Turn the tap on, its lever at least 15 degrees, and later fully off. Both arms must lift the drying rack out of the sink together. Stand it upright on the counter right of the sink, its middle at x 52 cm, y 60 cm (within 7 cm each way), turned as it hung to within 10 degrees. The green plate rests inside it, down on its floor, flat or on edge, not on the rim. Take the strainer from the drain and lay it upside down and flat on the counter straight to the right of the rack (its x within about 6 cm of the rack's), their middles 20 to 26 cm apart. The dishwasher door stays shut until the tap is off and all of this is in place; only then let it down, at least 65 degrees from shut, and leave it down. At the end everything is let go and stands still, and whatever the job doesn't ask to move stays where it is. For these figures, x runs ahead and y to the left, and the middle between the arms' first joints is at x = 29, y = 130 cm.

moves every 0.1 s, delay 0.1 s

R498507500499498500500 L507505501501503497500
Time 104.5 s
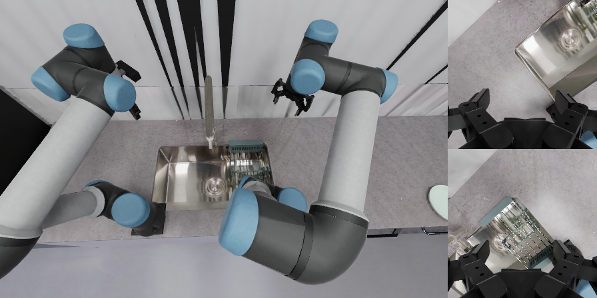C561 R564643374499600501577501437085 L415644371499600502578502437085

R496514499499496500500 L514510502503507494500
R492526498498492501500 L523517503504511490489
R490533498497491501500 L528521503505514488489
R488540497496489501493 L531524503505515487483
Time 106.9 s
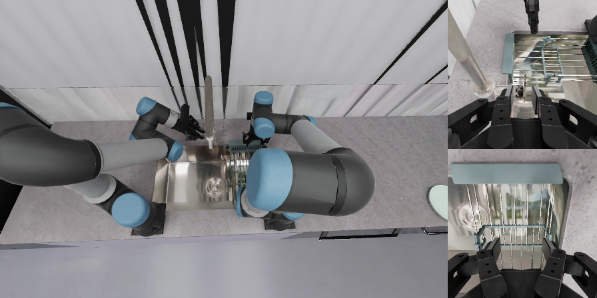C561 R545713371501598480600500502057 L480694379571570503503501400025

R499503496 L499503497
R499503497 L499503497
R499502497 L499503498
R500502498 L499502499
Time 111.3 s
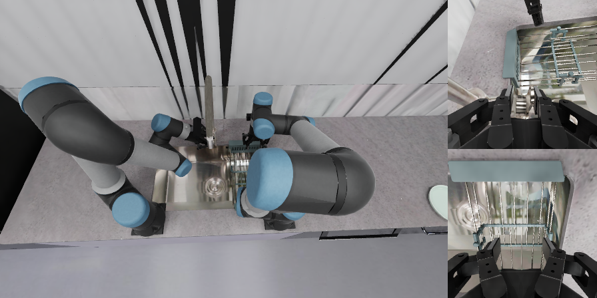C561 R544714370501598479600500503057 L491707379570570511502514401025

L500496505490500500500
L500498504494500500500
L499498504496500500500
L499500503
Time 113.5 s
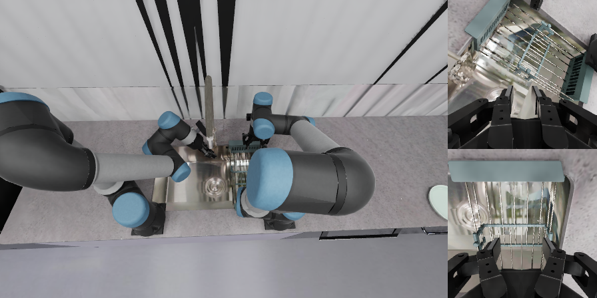C561 R544714370501598479600500503057 L492708357556583492544462418025

L511515476484486508500
L511515475484487508500
L511516475483487508500
L511515475484487508500
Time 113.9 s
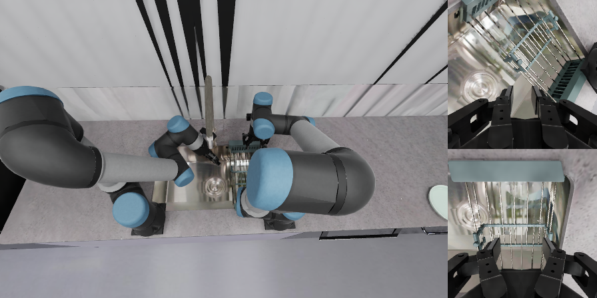C561 R544714370501598479600500503057 L497713349550585484561452437025

L511515476484486508500
L512514476484487508500
L512515476484487507500
L513514476484487507500
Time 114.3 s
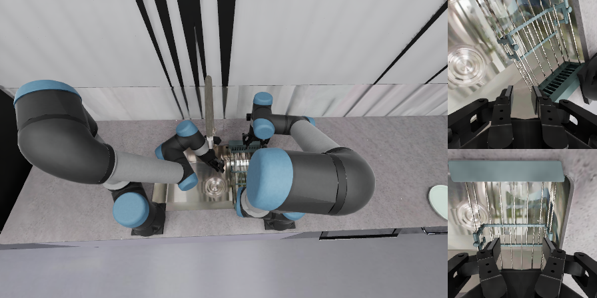C561 R544714370501598479600500503057 L501718341545585475575448459025

L512514476484486507500
L512514475484487508500
L512513476484487508500
L512514476484487508500
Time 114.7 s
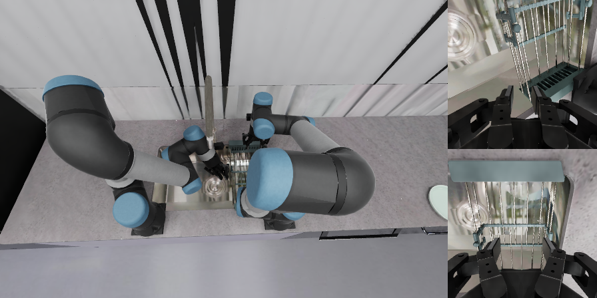C561 R544714370501598479600500503057 L506723333543583465585449483025

L510511481487489506500
L508509484490492504500
L504504491495496502500
L501502495
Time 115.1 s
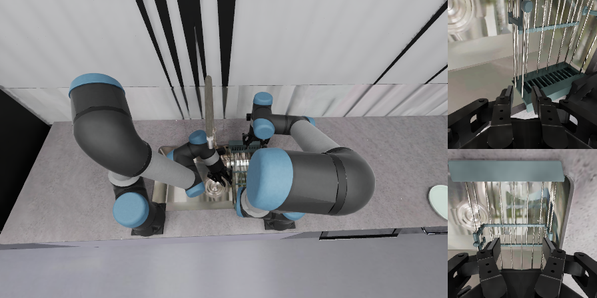C561 R544714370501598479600500503057 L509727327543580458589454502025

L499500498
L499500498
L499500498
L499500498
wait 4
R500514497 L504507496
R500529494 L507513493
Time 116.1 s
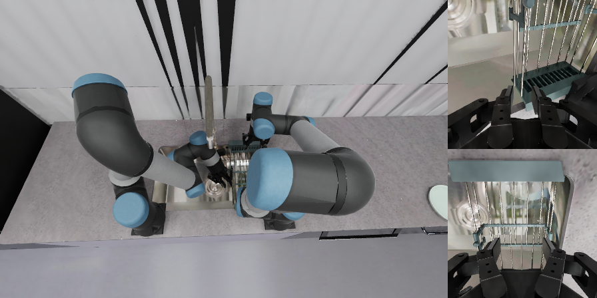C561 R544714370501598479600500503057 L510727326542580458589455503025

R500549490 L511521489
R500558488 L512523488500501500500
R500565486 L511521489
R500564486 L509517492
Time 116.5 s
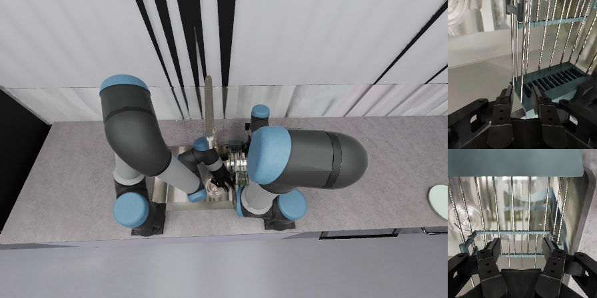C561 R544732366501598479600500503057 L513734322542580457589455503025

R500555488 L508513494
R500546490 L508513494
R500532493 L507511495
R500525494 L506511496
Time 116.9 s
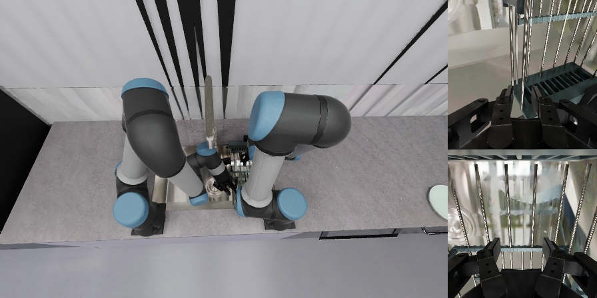C561 R544750363501598479600500502057 L516738320542580457589455503025

R501512497 L504507498
R501505499 L503504500
R500499501500500500460 L502500501500500500475
R500498501500500500460 L502500501500500500475
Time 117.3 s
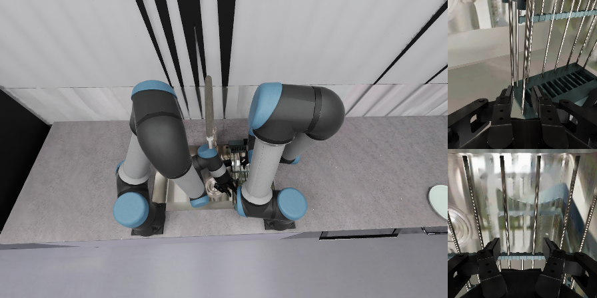C561 R544756361501598479600500502057 L517741318542580457589455503025

R500498501501500500460 L502500501500500500477
R500498502501500500461 L502500501500500500493
R500499502501500500462 L501500501500500500495
R500499501500500500462 L501500501501500500495
